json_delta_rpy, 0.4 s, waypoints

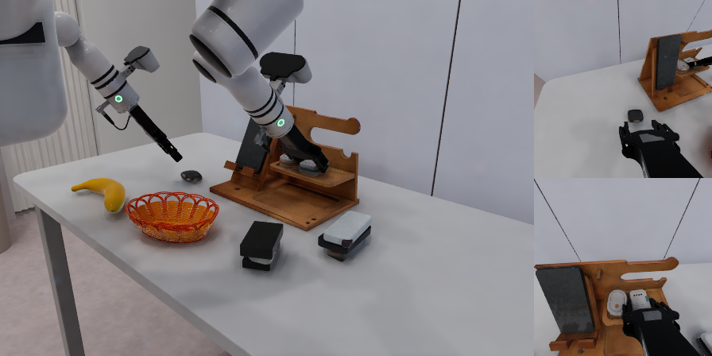R 521 -118 87, 70 -1 -71, -2 -100 0, 49. L 398 185 77, 55 -17 -82, -30 -95 0, 61. Camera -152 -612 371, 69 63 -35, 67 -74 0

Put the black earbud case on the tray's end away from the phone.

{"right": {"rotation": {"roll": 0.0, "pitch": 0.0, "yaw": -0.1}, "grip": 0.78}, "left": {"position": {"x": 38.3, "y": -12.9, "z": -56.6}, "rotation": {"roll": -0.1, "pitch": 0.1, "yaw": 0.0}, "grip": 1.00}}
